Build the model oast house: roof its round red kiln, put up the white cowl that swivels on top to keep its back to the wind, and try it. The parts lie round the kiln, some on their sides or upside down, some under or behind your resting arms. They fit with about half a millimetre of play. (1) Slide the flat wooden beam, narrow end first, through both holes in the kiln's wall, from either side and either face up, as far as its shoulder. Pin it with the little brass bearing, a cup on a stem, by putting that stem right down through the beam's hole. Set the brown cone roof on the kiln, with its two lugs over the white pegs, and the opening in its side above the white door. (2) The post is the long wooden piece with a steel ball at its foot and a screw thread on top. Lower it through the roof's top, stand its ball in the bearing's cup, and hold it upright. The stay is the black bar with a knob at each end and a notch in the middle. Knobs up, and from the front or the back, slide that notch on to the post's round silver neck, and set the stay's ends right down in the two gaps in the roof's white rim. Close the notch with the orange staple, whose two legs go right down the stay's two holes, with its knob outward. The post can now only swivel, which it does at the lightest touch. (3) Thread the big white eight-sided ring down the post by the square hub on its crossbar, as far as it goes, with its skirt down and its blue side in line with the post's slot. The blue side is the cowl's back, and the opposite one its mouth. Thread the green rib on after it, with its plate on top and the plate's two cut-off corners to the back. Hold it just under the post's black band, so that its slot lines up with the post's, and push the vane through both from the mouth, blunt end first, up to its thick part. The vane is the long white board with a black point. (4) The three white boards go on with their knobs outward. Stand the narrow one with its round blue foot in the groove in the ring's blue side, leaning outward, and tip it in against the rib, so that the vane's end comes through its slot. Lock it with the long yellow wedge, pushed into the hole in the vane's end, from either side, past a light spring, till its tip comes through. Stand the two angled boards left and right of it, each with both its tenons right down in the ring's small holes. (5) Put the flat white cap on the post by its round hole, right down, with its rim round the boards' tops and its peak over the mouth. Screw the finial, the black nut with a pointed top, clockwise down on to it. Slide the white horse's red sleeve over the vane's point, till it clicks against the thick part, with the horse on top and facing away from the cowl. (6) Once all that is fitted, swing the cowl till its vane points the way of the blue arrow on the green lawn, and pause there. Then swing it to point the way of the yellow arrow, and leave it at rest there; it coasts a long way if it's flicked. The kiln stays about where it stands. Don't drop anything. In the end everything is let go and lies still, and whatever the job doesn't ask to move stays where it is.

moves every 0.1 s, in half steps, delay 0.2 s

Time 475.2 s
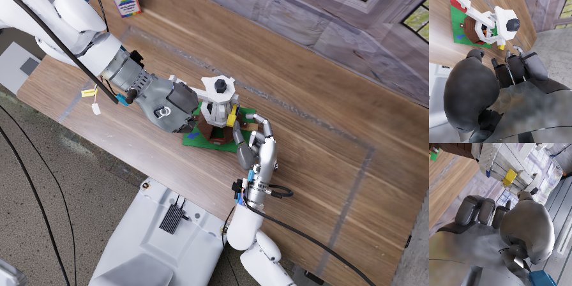C577 R516669303449508586414497449025e548647166 L480653303526589537582500442025e368592299

R481492477493540496500e362662431
R496496474492540498500e354644446
R503502476493534503500 Le500488498
R493504486494524501500 Le499488498
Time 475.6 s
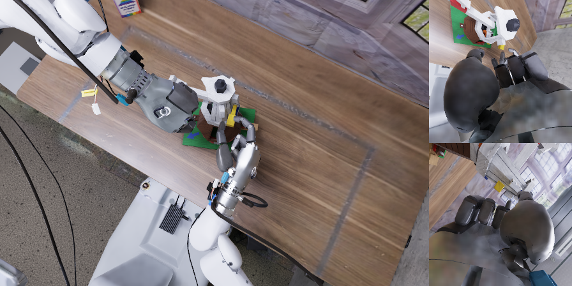C577 R508667300469514594405501469025e532668159 L480653303526589537582500442025e368592299

R485498494496518499500
R483498494496518499500
R483500494496518499500e408542509
R484504496496510501500
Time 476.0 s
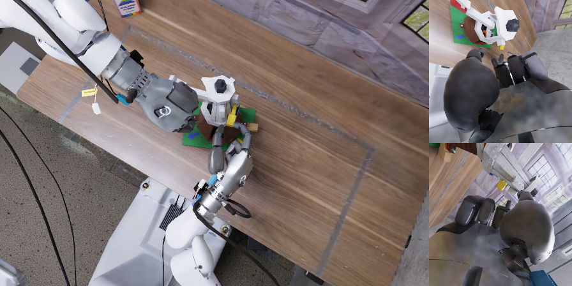C577 R507667298485517597401502484025e514681157 L480653303526589537582500443025e368591298

R490508498
Re484504496
Re487504495
hold
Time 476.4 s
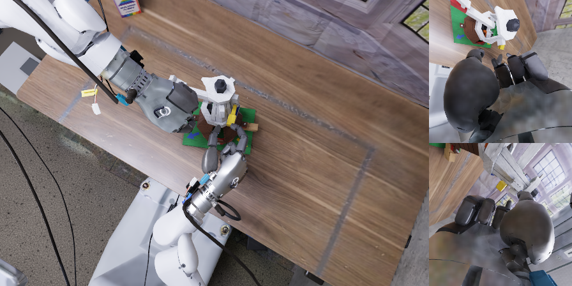C577 R505667298489519598401502488025e505685158 L480653303526589537582500442025e368591298

hold
hold
hold
hold
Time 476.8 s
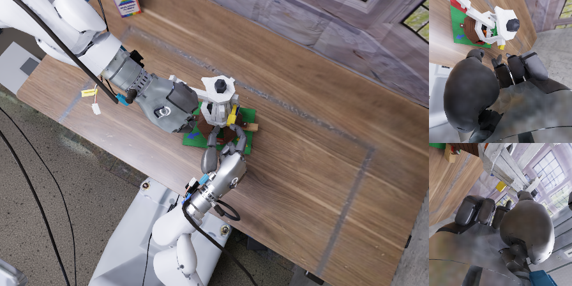C577 R505668298489519598401501488025e503685159 L480653303526589537582500442025e368591298

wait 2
R496504518
R494506534502502500500
R491506537e456514529
R493504523e452512512
R496512516
R500512516498502500500
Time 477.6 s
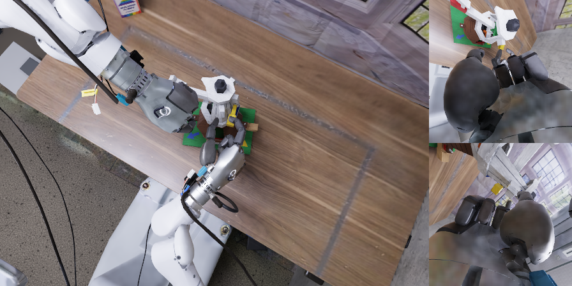C577 R504667303489518598401502489025e499687163 L480653303526589537582500442025e368591298

R498506518e462506512
R496502518e453508508
R498510510
R500510510
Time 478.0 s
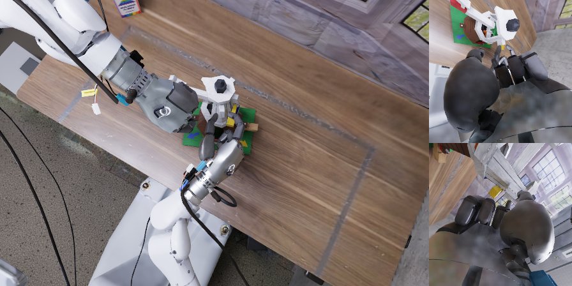C577 R503668306490518598401503489025e493688164 L480653303526589537582500442025e368591298

R499506514e468502507
R499502514e461502507
R501508506500502502474
R502508500500502502474
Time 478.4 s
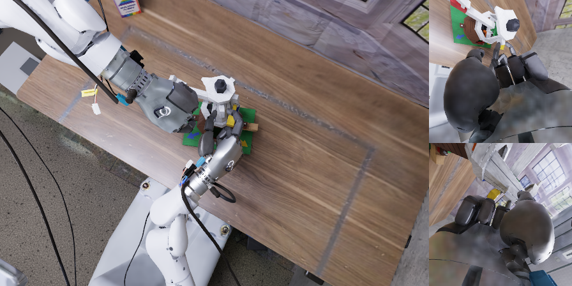C577 R503669309490518598401502489025e488689165 L480653303526589537582500442025e368591298

R500504500500500500491
R500504500500500500491
R500504500500500500491
R500504500
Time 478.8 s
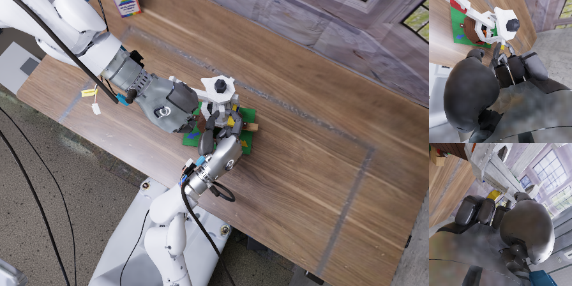C577 R503669309491518598401502490012e485689165 L480653303526589537582500442025e368591298

hold
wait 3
R506502501498488500491
R510502502498474500491
R516500502500470500491
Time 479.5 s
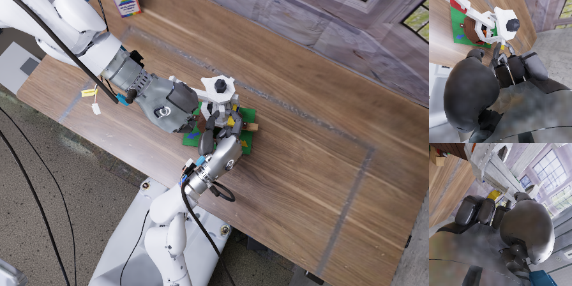C577 R503669309488518598401502487012e488688164 L480653303526589537582500442025e368591298

R516500500500470500491
R516502500499470498491
R516500502499468498491
R516500504500468498491
